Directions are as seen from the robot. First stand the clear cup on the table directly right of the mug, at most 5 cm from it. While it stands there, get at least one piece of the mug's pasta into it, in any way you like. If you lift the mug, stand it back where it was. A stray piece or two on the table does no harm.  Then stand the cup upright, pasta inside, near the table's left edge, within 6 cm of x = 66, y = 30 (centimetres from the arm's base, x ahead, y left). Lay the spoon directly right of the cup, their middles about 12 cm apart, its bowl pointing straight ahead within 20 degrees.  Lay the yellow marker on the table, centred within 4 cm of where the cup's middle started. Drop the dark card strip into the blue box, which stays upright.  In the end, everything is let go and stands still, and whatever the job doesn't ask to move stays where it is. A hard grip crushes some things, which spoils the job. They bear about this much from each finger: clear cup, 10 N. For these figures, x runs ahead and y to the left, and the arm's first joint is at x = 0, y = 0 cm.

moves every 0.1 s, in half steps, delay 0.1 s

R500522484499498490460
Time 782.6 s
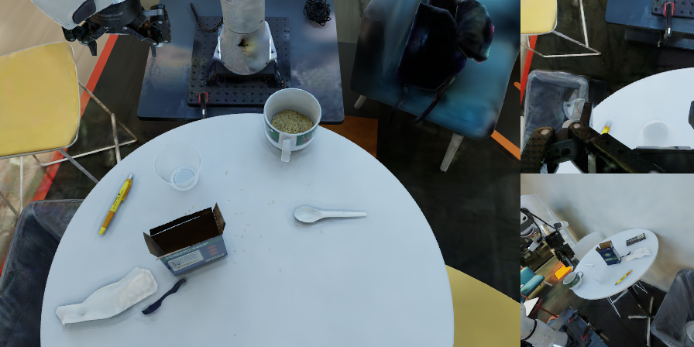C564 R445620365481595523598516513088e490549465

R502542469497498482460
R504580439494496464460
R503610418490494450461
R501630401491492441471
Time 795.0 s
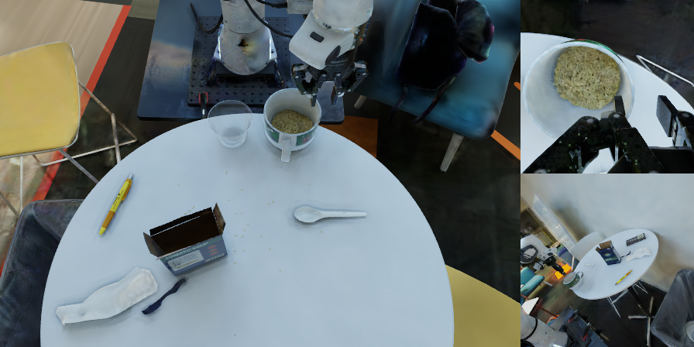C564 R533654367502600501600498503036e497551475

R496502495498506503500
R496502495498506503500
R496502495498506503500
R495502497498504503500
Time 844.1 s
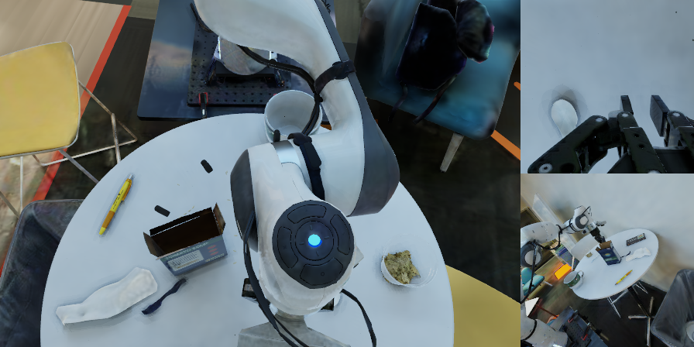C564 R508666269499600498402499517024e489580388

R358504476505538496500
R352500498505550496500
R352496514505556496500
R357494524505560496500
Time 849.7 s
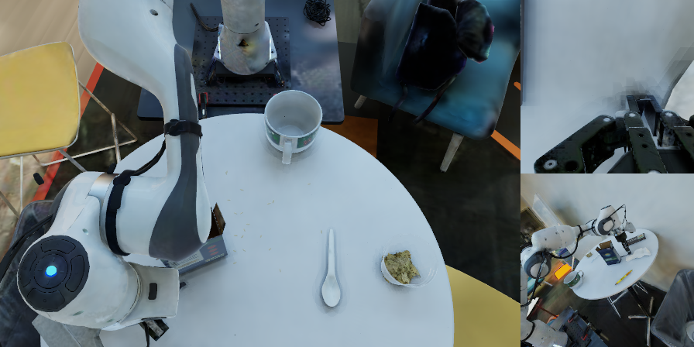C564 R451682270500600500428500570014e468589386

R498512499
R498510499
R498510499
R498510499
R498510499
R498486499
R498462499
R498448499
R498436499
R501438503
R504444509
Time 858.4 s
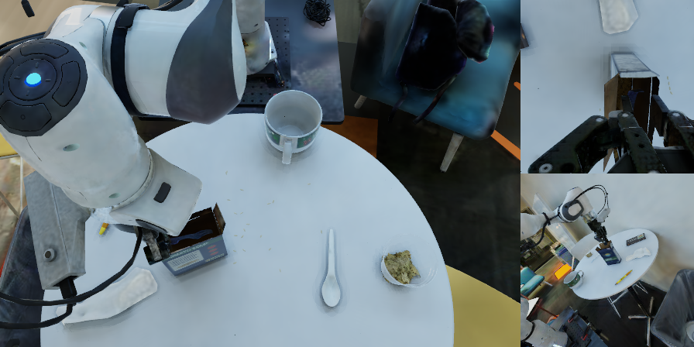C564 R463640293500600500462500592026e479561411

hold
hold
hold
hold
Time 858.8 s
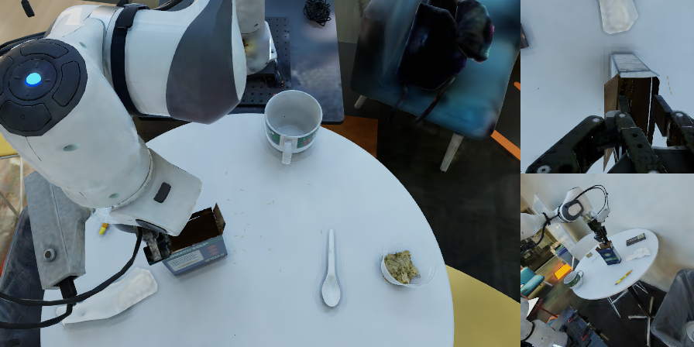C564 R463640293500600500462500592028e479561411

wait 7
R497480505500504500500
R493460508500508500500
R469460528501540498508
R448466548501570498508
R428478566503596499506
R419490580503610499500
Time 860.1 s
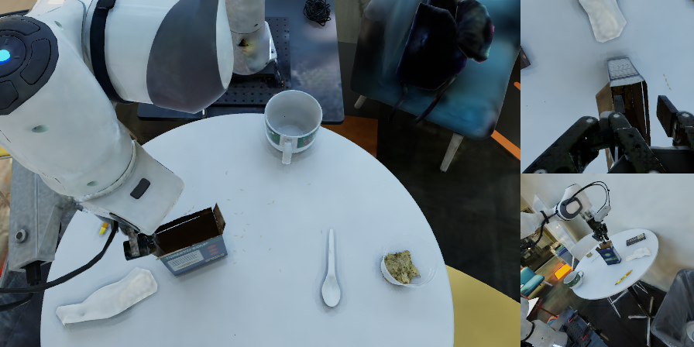C564 R458636294500600499482501598036e479560413

R424508585503614499500
R431522584501616498500
R441544574500618500500
R447562566499618502500
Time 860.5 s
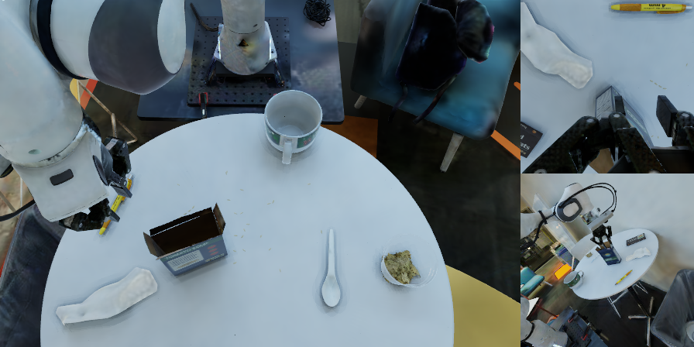C564 R445638305501600501539498592036e478557418

R452578560498620503500
R455586555498622503500
R458590554496624502500
R458588554496624502500
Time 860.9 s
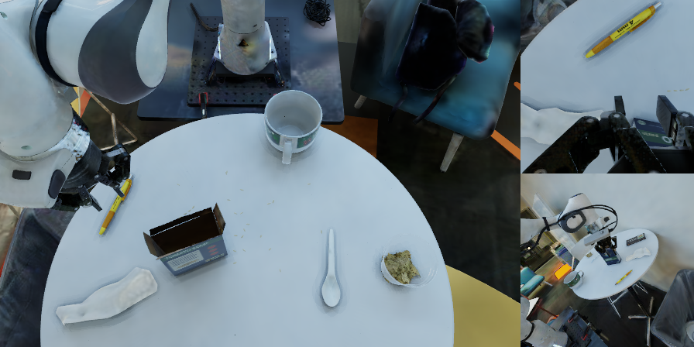C564 R436649312501600502585498553036e478556421

R460580551496614502500
R462572547497606501500
R473556537497584501500
R478544529497566501500
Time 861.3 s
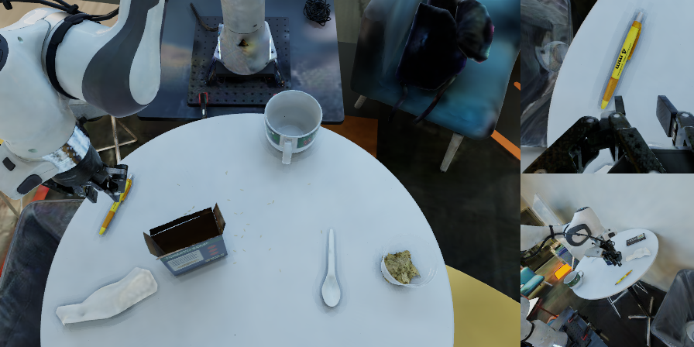C564 R430662319501600501600499498036e476556421

R486532520499546502500
R490524513499534502500
R493516508499524502500
R493514503496516502500
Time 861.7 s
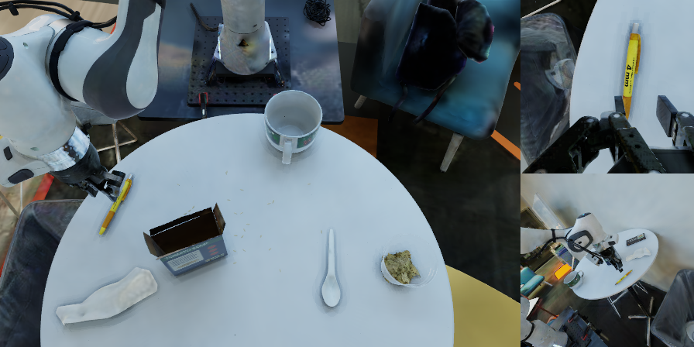C564 R427667322501600501597499474036e476556422

R495510501496510502500
R496508502499506502500
R499506502
R499506502
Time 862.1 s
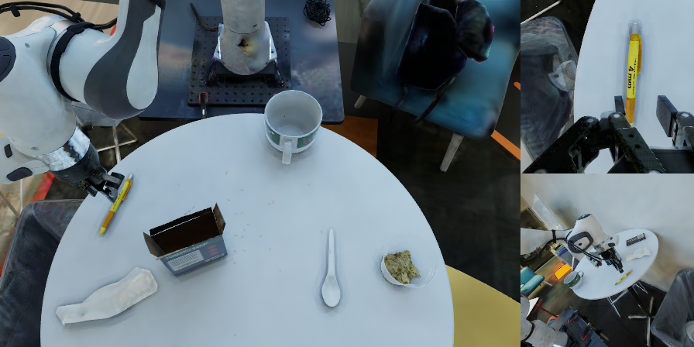C564 R427668322501600501595499469036e476556422

R499506502
R499506502
R498504499
hold
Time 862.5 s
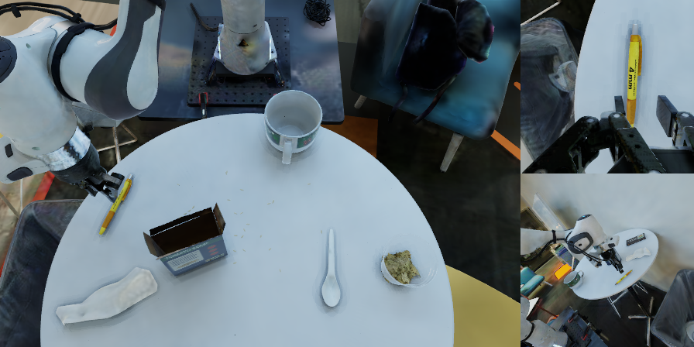C564 R427668322501600501595499468036e476556422

hold
hold
R503524499
R505548499
R504568500
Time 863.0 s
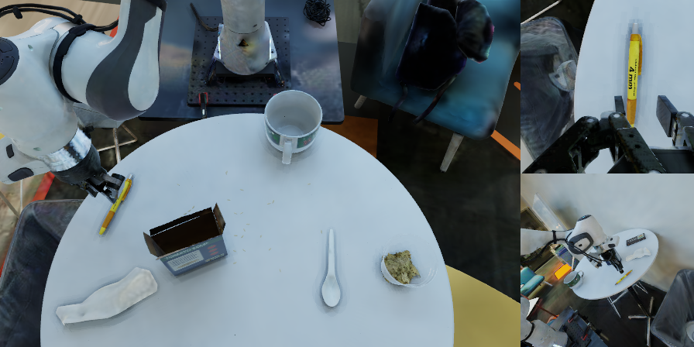C564 R427669322501600500595499468036e476556421

R502576501
R500564500
R498548499
R498530499
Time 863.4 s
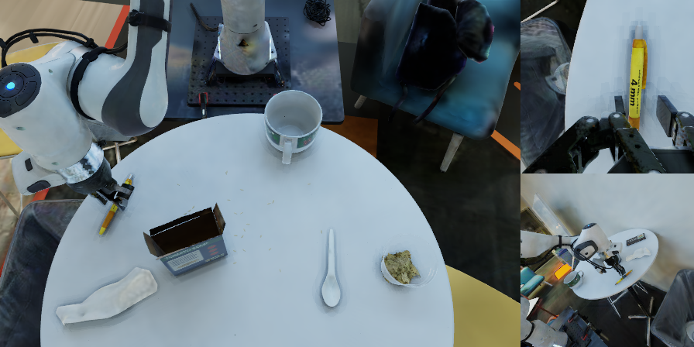C564 R428680322501600500595499468036e474558418

R498518499
R497508501
R497504501
R498504503499500502464
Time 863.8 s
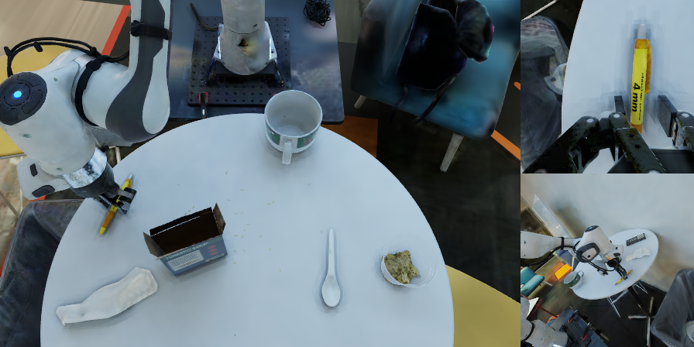C564 R428683322501600500595499468036e473559416

R498504503499500502464
R498504503500500500466
R500506507502500501477
R500506507502500501487
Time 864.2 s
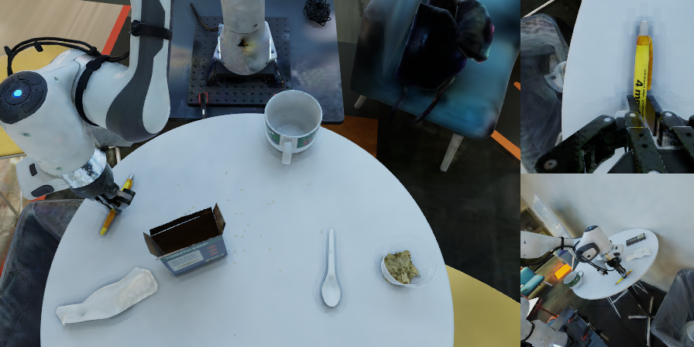C564 R427682321501600499595499468012e473559416

R500506507502500501489
R500506507502500501489
R500506507502500501489
R500506507
R500506507
R500506507
R500506507
R500506507
R500506507
R500506507
R500506507
R500488507
R500470507
R500460507
R500450507
R500448507
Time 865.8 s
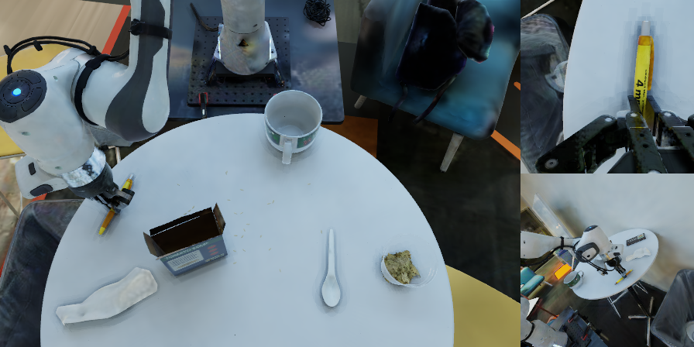C564 R427681321500600499594499467011e473559417

R504450509
R504460509
R504468509
R504476509
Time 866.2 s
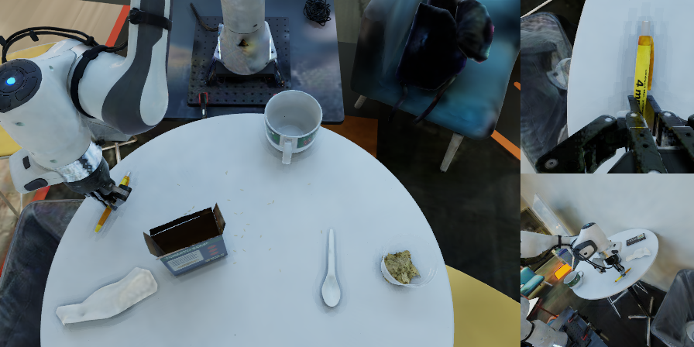C564 R427678321500600498594500467011e474558419

R504478509
R504478509
R501480505
R501484503
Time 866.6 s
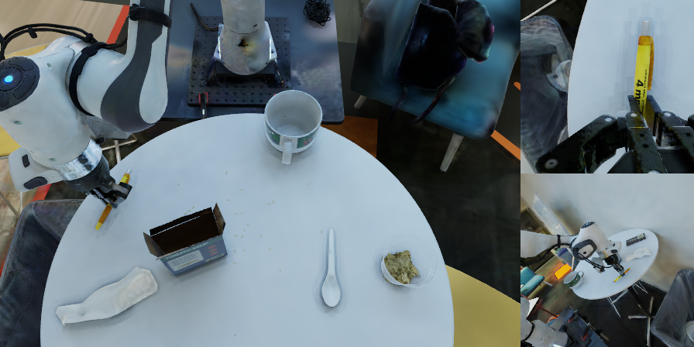C564 R427676322500600499594499467011e475557419

R500490500
hold
hold
R498506499
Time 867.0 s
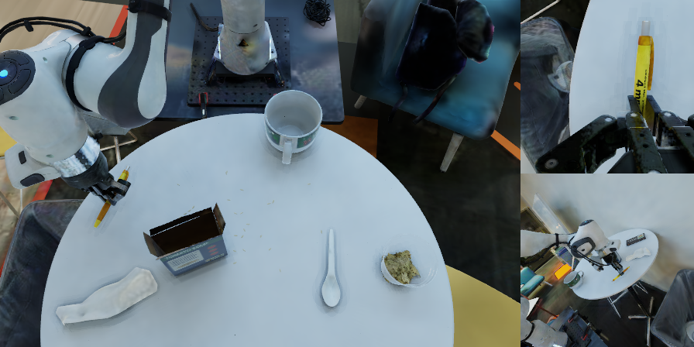C564 R428674322500600500595500468011e475557420

R498506499
R498506499
R498506499
R499506497
R499506497
R498504499
R499504497
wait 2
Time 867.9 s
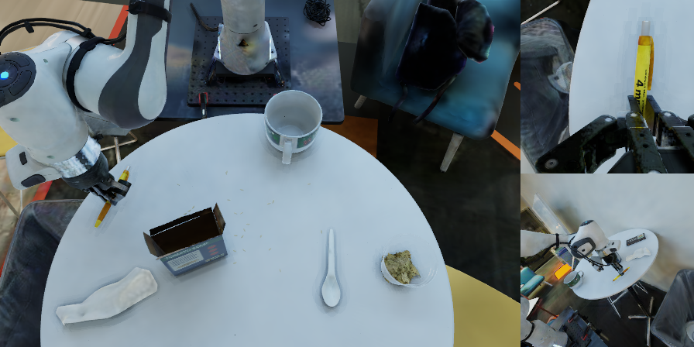C564 R428675323500600500595500468011e475557420

R498500496
R498498496
R498498496
R498498496
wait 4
R520500510
R543500519
R582498538
R615494557
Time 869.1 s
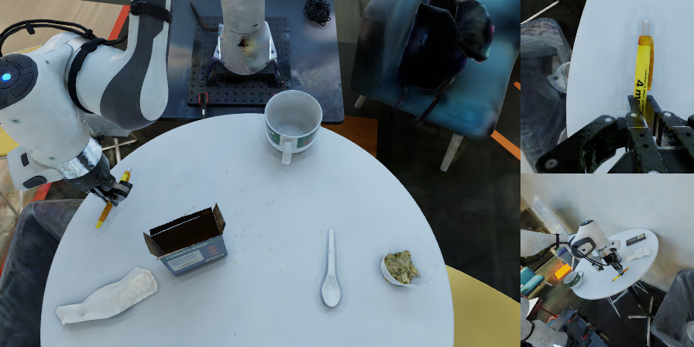C564 R429675322500600501595500467011e476557420

R638486573
R650480585
R636486584
R619494581
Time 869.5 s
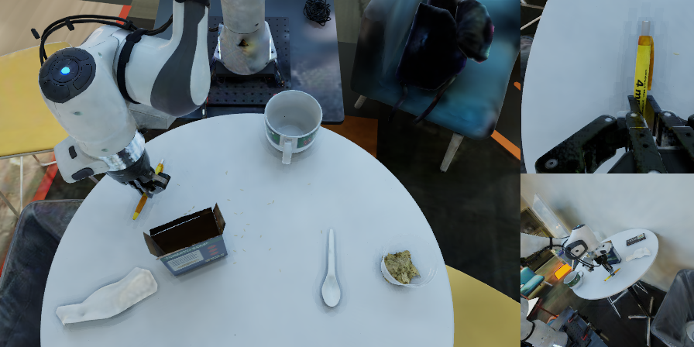C564 R447675328501600502595500468011e482553426

R579512563
R547530549
R522534534
R511536525
